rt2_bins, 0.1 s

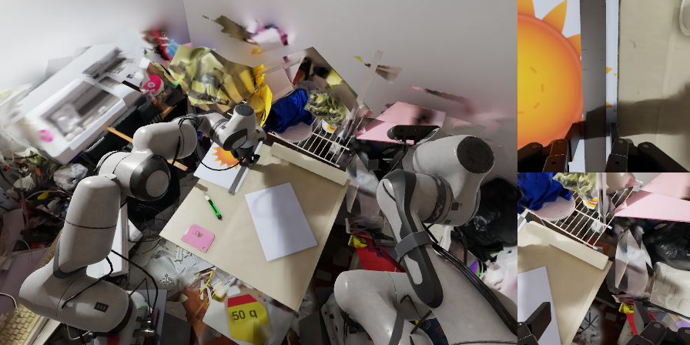R 348 -451 406, 49 -2 -87, -2 -100 1, 88. L 619 -18 16, 0 1 -100, -40 -92 0, 37. Camera -112 -42 1116, 53 -3 -85, -2 -100 2

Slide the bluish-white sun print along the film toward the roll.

0 128 128 128 128 128 128 0 122 127 141 128 128 126 147
